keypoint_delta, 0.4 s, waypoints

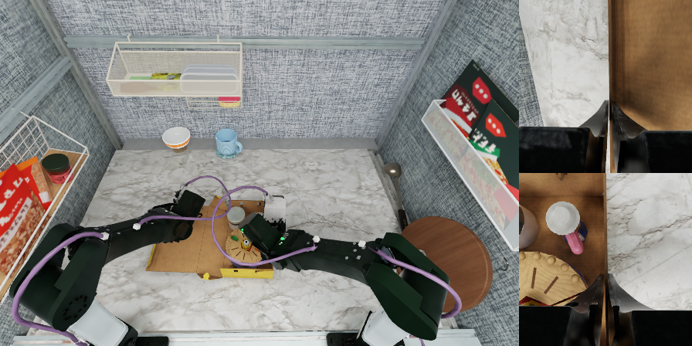R 51 735 378, 6 61 79, 100 -5 -4, 4. L -308 746 388, -53 68 51, 78 63 -3, 3. Camera 806, 1 76 65, 100 -1 0

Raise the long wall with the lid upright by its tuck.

R500500500504499500495500501 L476472501541518500543531500
